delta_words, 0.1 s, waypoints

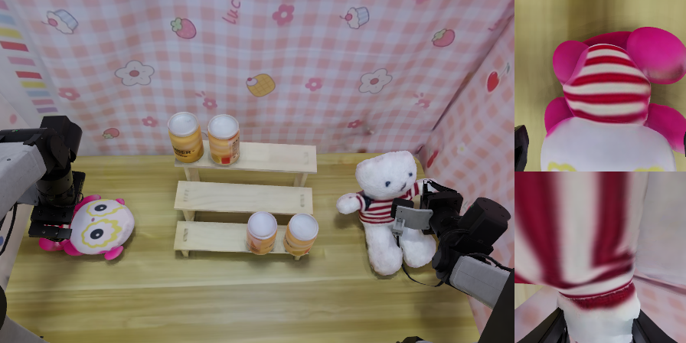R 419 650 372, 6 38 92, -18 -91 38, 38. L -383 653 294, -32 95 -4, -7 2 100, 98. Camera 758, 4 84 54, 100 -4 0

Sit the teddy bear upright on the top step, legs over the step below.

R left 3 up 55 away 4 tipaway 4 cw 3 tipleft 1 close 38 L up 1 near 1 tipaway 0 open 1
